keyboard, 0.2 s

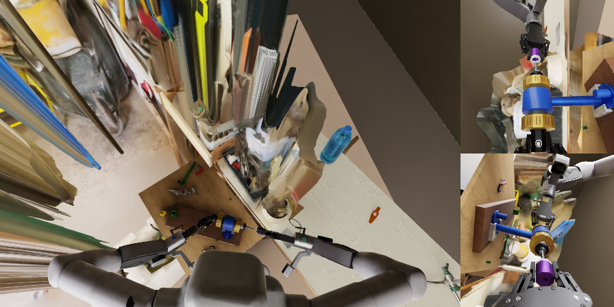R 131 1105 233, -97 -1 26, -6 -97 -25, 27. L -60 1103 284, 84 1 54, -1 100 -1, 24. Camera 1202, 1 88 47, 100 -1 0

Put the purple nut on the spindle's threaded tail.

R> a1 x27 L> x24
